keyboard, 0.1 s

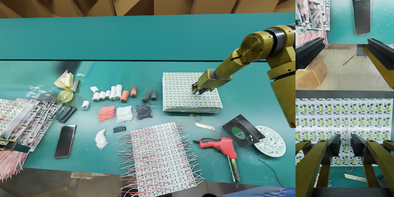R 243 529 370, 1 94 33, 100 1 -5, 23. L -534 474 78, 0 100 -3, 100 0 -7, 91. Camera 626, -4 84 53, 100 4 0

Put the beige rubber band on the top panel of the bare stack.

R> z22
